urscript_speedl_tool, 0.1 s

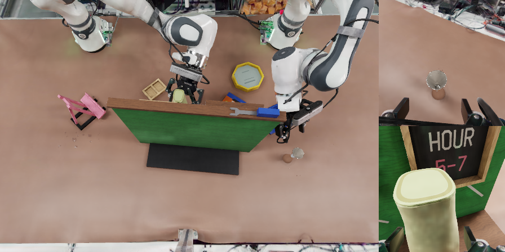R -54 840 378, -33 57 -75, -92 0 40, 85. L 401 865 263, 33 77 -55, -86 0 -51, 75. Camera 1042, -1 94 34, 100 2 0

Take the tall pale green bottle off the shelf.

speedl(in_tool([0.001, -0.002, -0.004, 0.01, 0.02, 0.02]), a=5) # right
rq_move(125) # right
speedl(in_tool([0.005, 0.001, 0.000, 0.00, 0.00, 0.00]), a=5) # left
rq_move(31) # left
